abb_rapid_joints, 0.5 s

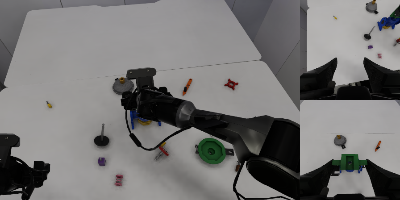R joints 47 124 -97 -44 45 70, 438 19 148, 69 3 -72, 5 -100 0, 84. L joints 11 53 -33 -13 45 26, 221 318 173, 49 -6 -87, -11 -99 0, 72. Camera 14 44 688, 60 -6 -80, -10 -99 0
T_ROB_R: MoveAbsJ [47.2,123.6,-97.4,-44.3,45.4,69.8], vmax, fine, tool0;
T_ROB_R: g_MoveTo 83.8;
T_ROB_L: MoveAbsJ [10.7,52.6,-33.0,-13.5,45.1,25.6], vmax, fine, tool0;
T_ROB_L: g_MoveTo 72.2;

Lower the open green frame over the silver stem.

T_ROB_R: MoveAbsJ [47.2,124.1,-97.3,-44.7,45.5,70.7], vmax, fine, tool0;
T_ROB_R: g_MoveTo 43.2;
T_ROB_L: g_MoveTo 72.8;
